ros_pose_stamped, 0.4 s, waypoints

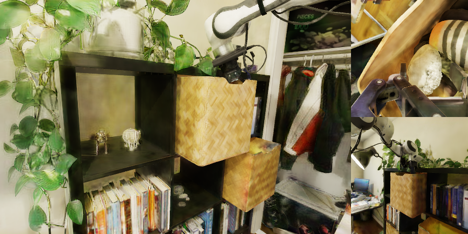R 522 -11 617, -31 -30 -90, 74 52 -42, 63. Camera 78 695 646, 77 -61 -18, -61 -79 3
pose: {position: {x: 0.5218, y: -0.0105, z: 0.6170}, orientation: {x: -0.442, y: -0.870, z: 0.206, w: 0.072}}
gripper: {position: 0.0625}

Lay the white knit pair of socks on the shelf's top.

pose: {position: {x: 0.5211, y: -0.0175, z: 0.5956}, orientation: {x: -0.441, y: -0.873, z: 0.198, w: 0.063}}
gripper: {position: 0.0622}
